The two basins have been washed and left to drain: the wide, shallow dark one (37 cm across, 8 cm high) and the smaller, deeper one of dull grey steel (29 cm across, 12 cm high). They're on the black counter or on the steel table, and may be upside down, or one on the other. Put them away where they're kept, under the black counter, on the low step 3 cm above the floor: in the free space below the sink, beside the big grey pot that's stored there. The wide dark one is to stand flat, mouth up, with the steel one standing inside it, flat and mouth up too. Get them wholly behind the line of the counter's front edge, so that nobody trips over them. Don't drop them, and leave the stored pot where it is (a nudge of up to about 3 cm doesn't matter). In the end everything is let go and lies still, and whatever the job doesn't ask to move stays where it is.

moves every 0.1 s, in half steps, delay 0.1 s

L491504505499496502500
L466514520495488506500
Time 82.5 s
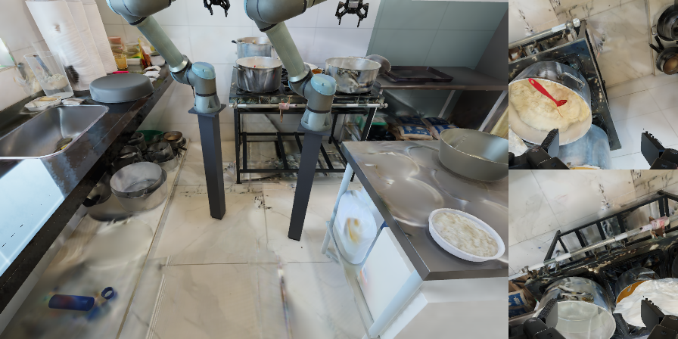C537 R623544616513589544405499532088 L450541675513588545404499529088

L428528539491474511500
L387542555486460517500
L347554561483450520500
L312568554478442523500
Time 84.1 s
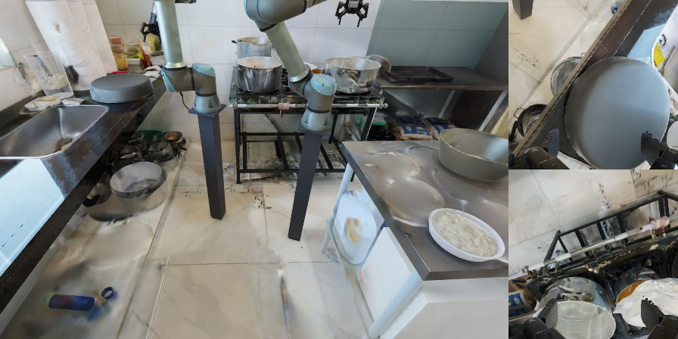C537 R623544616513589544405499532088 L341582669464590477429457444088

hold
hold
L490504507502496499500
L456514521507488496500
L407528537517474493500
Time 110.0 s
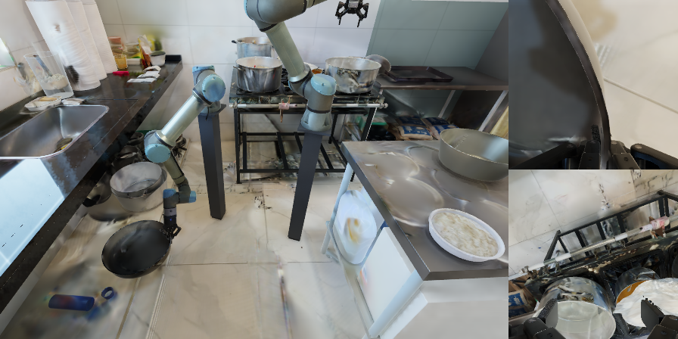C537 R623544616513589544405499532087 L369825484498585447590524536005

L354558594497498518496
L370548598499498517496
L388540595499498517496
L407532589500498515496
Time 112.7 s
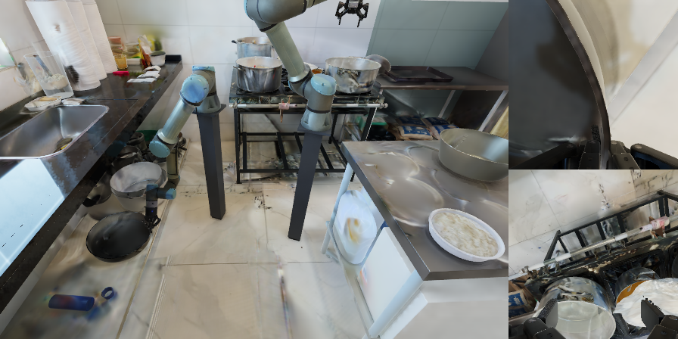C537 R623544616513589544405499532087 L328845518497585448587528540005

L495528518502498487496
L497516511502498491540
L502508506501498496540
L502502501500500500540
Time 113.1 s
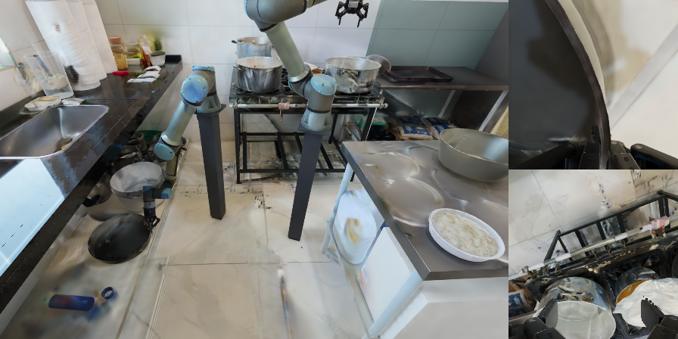C537 R623544616513589544405499532087 L328848520503586449588522541018

L499502502500500500527
L507504502500500500514
L507502502
L504502501
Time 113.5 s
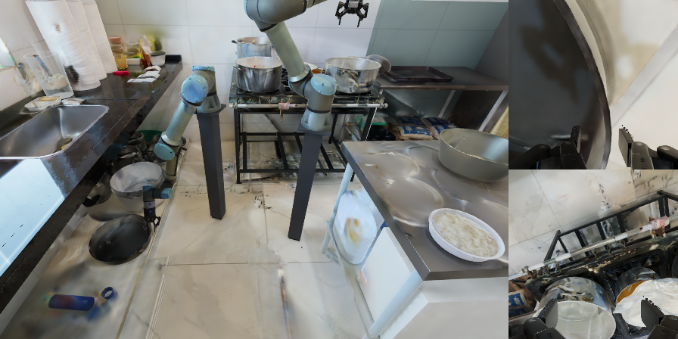C537 R623544616513589544405499532087 L328848520503586449588522542045

hold
L494498502
L506502500
hold
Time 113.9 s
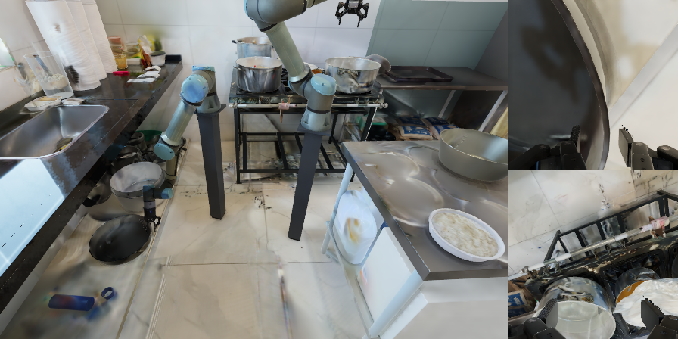C537 R623544616513589544405499532087 L328848521503586449588522542045

L494498500
hold
L500490506497502505500
L499480513495506510500
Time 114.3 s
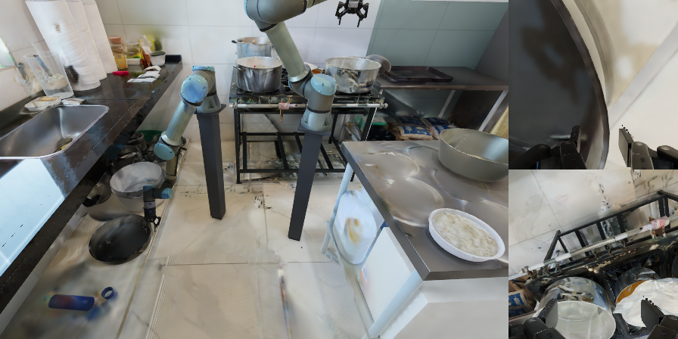C537 R623544616513589544405499532087 L328848521502586449588523541045

L497480511496506507500
L493478510494506508500
L495476510495506510500
L494470516491508513500
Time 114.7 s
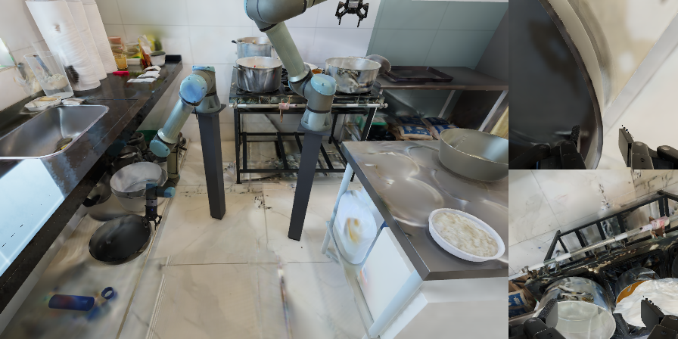C537 R623544616513589544405499532087 L328844523495584445588530537045

L493478512495506510500
L493478512495506510500
L495474512493506512500
L494468516491506513500
